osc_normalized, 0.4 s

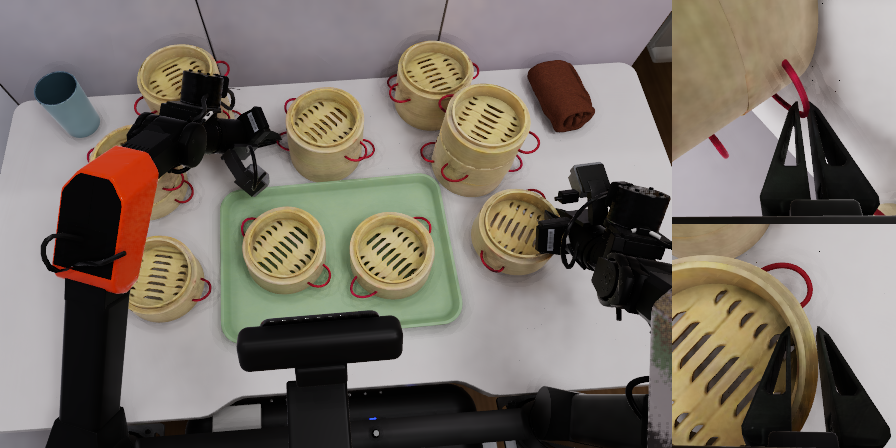R 294 -372 63, 74 6 -68, 7 -100 -1, 15. L 508 71 30, 34 -67 -66, -10 67 -74, 5. Camera -31 -15 832, 41 -1 -91, -7 -100 -2

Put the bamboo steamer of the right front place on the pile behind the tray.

[-0.085, 0.235, 0.217, 0.008, 0.003, 0.044, 1.00, 0.009, 0.004, 0.016, -0.002, -0.019, 0.004, 1.00]
